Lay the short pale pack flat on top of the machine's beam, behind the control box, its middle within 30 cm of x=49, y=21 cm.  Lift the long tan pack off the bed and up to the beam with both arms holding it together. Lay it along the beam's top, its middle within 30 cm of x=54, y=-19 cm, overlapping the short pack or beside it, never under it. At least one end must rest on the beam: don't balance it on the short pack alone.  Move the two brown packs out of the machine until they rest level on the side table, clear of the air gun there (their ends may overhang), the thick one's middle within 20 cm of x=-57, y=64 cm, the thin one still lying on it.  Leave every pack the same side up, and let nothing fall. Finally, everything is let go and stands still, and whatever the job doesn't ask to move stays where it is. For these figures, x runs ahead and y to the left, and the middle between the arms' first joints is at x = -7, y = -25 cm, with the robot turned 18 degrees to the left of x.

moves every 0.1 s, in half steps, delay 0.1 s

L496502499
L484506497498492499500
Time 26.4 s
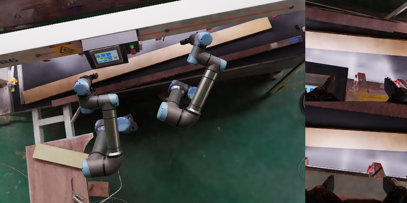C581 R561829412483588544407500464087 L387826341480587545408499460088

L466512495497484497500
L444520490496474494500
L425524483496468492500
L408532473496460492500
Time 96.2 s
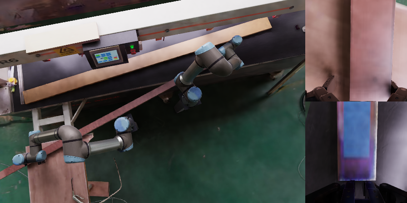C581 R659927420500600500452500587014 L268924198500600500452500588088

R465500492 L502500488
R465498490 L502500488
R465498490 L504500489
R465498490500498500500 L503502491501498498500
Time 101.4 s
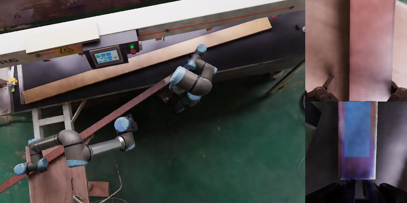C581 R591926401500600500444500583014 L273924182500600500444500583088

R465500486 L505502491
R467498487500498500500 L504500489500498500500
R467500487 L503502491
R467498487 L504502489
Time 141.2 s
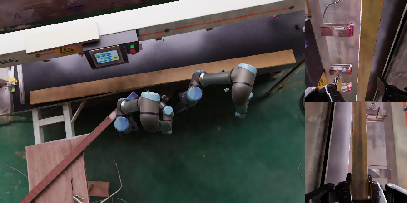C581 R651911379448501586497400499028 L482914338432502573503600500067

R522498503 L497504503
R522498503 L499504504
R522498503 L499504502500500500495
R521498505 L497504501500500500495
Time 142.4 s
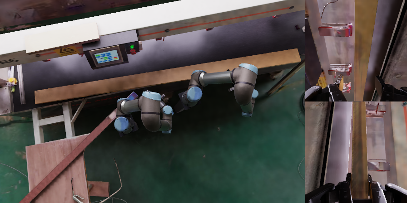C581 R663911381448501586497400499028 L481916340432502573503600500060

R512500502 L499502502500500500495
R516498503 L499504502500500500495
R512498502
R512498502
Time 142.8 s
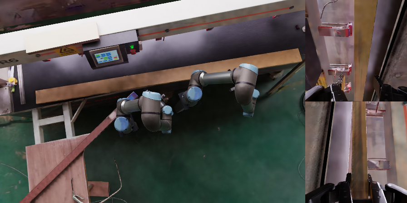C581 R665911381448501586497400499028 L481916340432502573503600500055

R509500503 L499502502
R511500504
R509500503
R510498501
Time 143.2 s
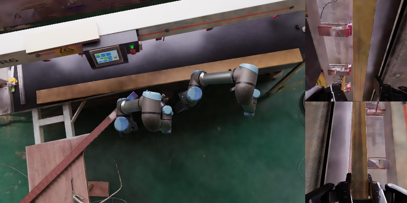C581 R666911382448501586497400499028 L481917340432502573503600500055

R508498503
R508498503 L500502500
R506500502 L497502501
R508500501
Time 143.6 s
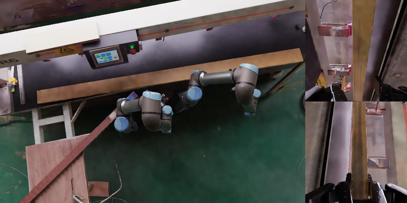C581 R668911382448501586497400499028 L481917340432502573503600500055

R508500503
R508498503
R506498502
R506498500 L500502500
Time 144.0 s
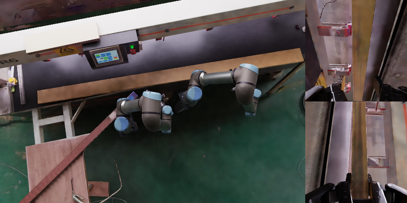C581 R668911382448501586497400499028 L480917340432502573503600500055

R508500503
R508500503
R508500503
R506498500
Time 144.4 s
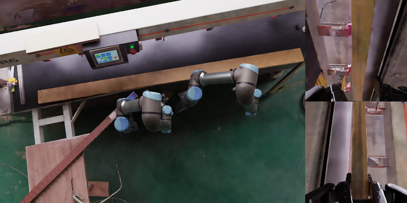C581 R669911382448501586497400499028 L480917340432502573503600500055

R506498502 L499502502
R506498502
R506498502
R504500501
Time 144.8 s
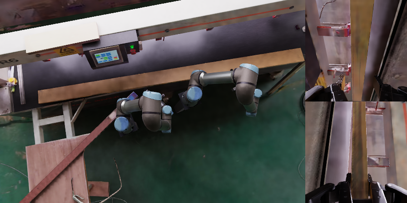C581 R670911382448501586497400499028 L480917340432502573503600500055

hold
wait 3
L492498506500500500494
L483498513500500500494
L480498514501500498494
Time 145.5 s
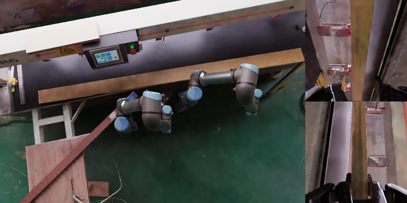C581 R670911382448501586497400499028 L480917341432502573503600500055

L482500515
L485500514
L484500516
L490498511
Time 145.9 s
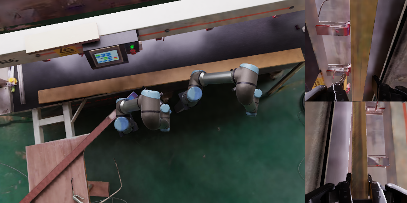C581 R670911382448501586497400499028 L477917343432502573503600501049

L490498511
L490498511
L490500511
L492500510
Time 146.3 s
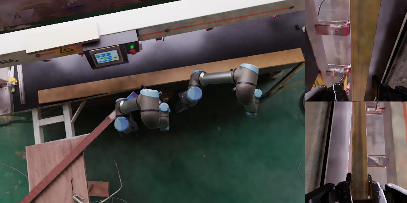C581 R670911382448501586497400499028 L474917346432502573503600501049

L493500508
L491498508
L494498504500500500494
L499498502500500500494
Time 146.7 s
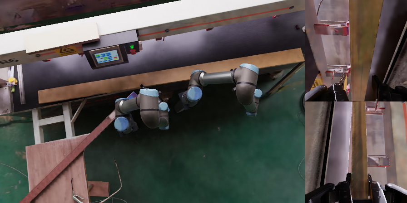C581 R670911382448501586497400499028 L473918347432502573503600501049

L502498501500500500489
L500498500500500500495
L500498500500500500491
L500498500
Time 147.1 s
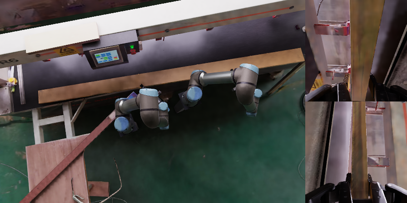C581 R670911382448501586497400499028 L473917348432502573503600501038

L500496500500500500493
L500496500
L500496500500500500493
L500496500500500500495
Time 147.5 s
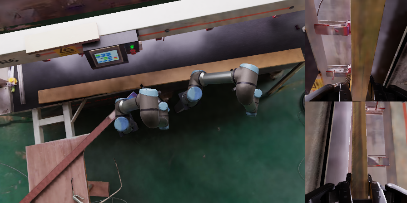C581 R670911382448501586497400499028 L473917348432502573503600501031

L500496500500500500470
L500496500500500500472
L500496500500500500472
L500496500500500500472
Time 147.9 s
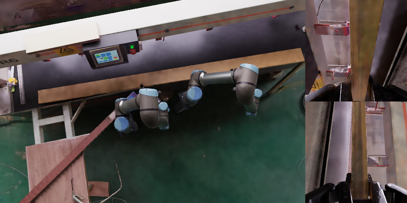C581 R670911382448501586497400499028 L473917348432502573503600501029

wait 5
L500496500
L500494500
R500498500 L500492500
L498490499
L498490499
L498490499
L500490500
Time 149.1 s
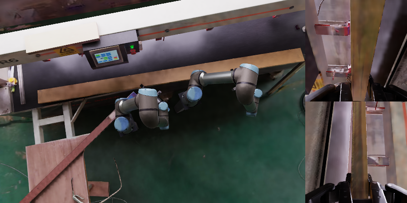C581 R670911382449501586497400499029 L473916348432502573504600501029

R500498500 L500490500
L498490499499500502490
L498492499
R500498500499500502490 L498492499
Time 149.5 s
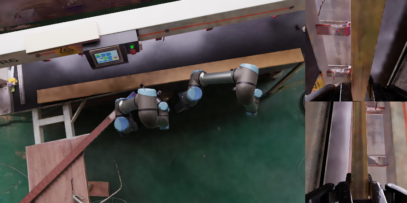C581 R670910382448501586497400499029 L473915348432502573503600500029

L498490499
R500498500 L498488499
R500498500 L498490499
L500492500
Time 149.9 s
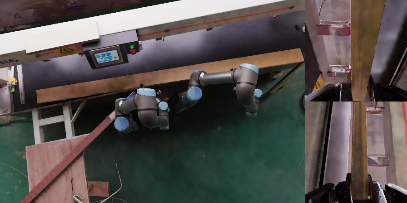C581 R670910382448501586498400499029 L473914348432502573503600500029

L500494500
L498496499
hold
hold
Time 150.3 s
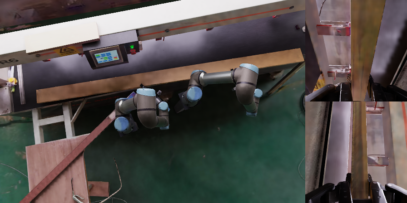C581 R670910382448501586498400499029 L473914348432502573503600500029

L498496499
L498496499
L498496499
L498496499
R497500508 L498496499499498502490
R497500516500498500490 L499496502
R494500525 L499496504499496502490
R492500529500496500490 L498496506
R494500525 L496496505501496503490
R494500525500496500490 L497496503
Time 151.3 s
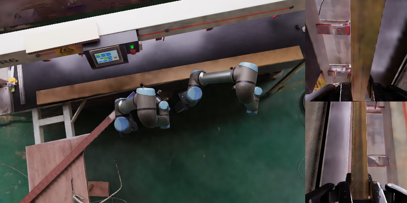C581 R670910387447501585498400499029 L473914348430502572503600500029

R494500525500496500490 L499498504502496501490
R492500531 L498496506
R494500523 L499498504500496500490
R494500523499496502490 L497496503
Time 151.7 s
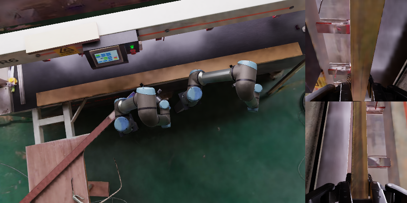C581 R669910391446501584497400499029 L473913349429501570503600501029

R494500525 L499496504499496502490
R491500533499494502490 L496496505
R491502533 L498496506499494502490
R494502523 L497496503
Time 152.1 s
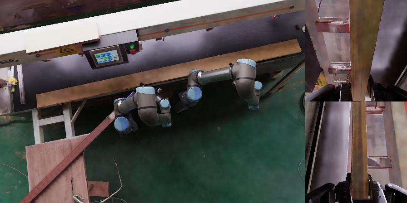C581 R668909395444501583498400500029 L472913350428501569502600500029

R495502521500498500490 L499496504
R492502525500496500490 L497496503500498500490
R491500533 L496496505500496500490
R491500533500496500490 L498496506
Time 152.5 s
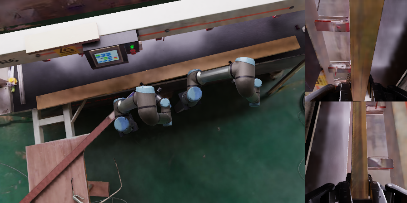C581 R666909401442501581498400500029 L472913351426502567502600500029

R493500527 L499496504500496500490
R493500527500496500490 L499496504
R493500527500496500490 L498494506501496503490
R491500533500494500490 L498494506501496503490
